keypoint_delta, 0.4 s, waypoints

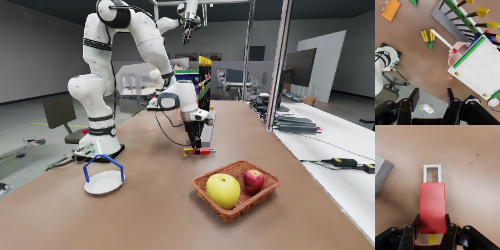R 43 408 811, 16 99 6, 30 1 -95, 45. L -11 -192 1630, -19 96 -20, 50 -9 -86, 54. Camera 454, 0 32 95, 100 0 0

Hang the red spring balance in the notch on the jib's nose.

R493451501514499462490498538 L500500500503500496498500504
